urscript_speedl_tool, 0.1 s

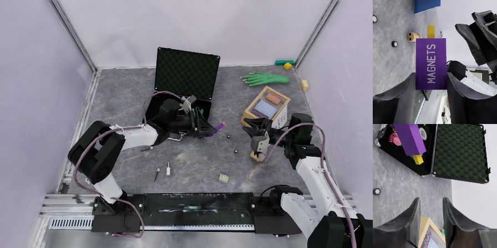R 206 676 377, -87 24 43, 4 -84 54, 28. L 77 713 373, 95 27 16, 29 -94 -16, 38. Camera 859, -2 87 50, 100 3 0

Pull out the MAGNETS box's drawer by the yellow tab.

speedl(in_tool([-0.015, -0.006, 0.019, 0.12, -0.19, 0.70]), a=5) # right
rq_move(177) # right
speedl(in_tool([-0.037, -0.047, 0.007, 0.49, 0.15, 0.47]), a=5) # left
rq_move(255) # left
